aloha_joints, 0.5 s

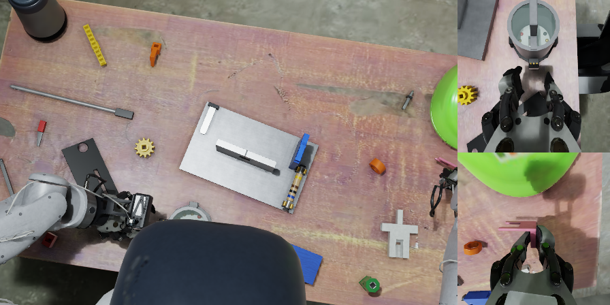R joints -83 -54 96 -82 -54 11 64, 395 -493 42, 34 -11 -93, -33 -94 -1, 10. L joints 88 -34 -49 -100 88 -43 4, 197 171 48, -1 -70 -71, -100 1 1, 42. Camera 181 -15 1303, 15 2 -99, 15 -99 0
[1.542, -0.585, -0.856, -1.751, 1.534, -0.758, 0.075, 0.35, -1.442, -0.945, 1.676, -1.432, -0.941, 0.191, 1.117, 0.08]

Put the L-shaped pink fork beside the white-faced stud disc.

[1.542, -0.585, -0.856, -1.751, 1.534, -0.758, 0.075, 0.35, -1.595, -0.920, 1.666, -1.633, -0.927, 0.108, 1.134, 0.00]
